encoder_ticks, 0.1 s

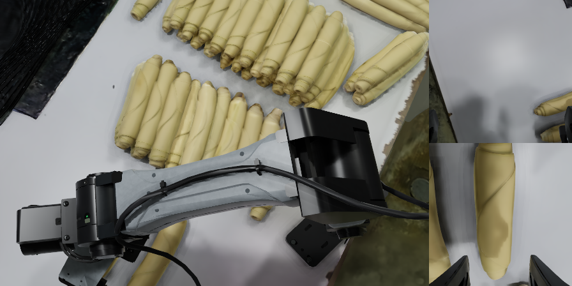R joints 56 105 81 -57 6 -56, 226 70 85, 17 7 -98, 92 36 18, 48. L joints 13 78 98 -84 6 10, 276 277 296, 45 0 -89, 3 -100 2, 98. Camera 61 9 796, 22 -20 -95, -66 -75 0
2681,3247,2974,1398,2113,1407,48,2199,2933,3162,1090,2121,2164,98

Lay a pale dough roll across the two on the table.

2606,3175,2941,1385,2104,1306,34,2199,2933,3162,1090,2121,2164,98
